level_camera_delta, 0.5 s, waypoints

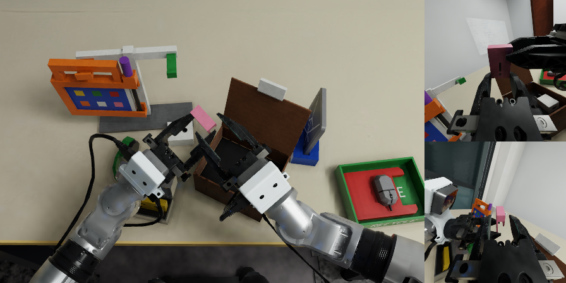R 0 443 249, -66 -28 70, 75 -32 58, 36. L -17 482 276, 73 -30 62, 68 25 -69, 35. Camera 677, 0 89 46, 100 0 0

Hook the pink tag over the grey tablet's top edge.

R496499506500499500464 L500500500500500500465
